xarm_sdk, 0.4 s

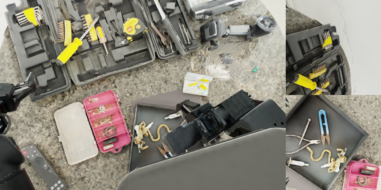R 178 -96 119, -6 25 -97, 97 25 0, 106. L 457 317 142, 77 -25 -58, -28 -96 4, 107. Camera 159 40 903, 19 -5 -98, -27 -96 0
right.set_servo_cartesian([178.3, -95.7, 119.5, 179.8, -15.0, 104.8])
right.set_gripper_position(846)
left.set_servo_cartesian([457.2, 316.5, 141.9, 176.0, -54.5, -13.2])
left.set_gripper_position(850)

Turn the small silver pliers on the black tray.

finish()
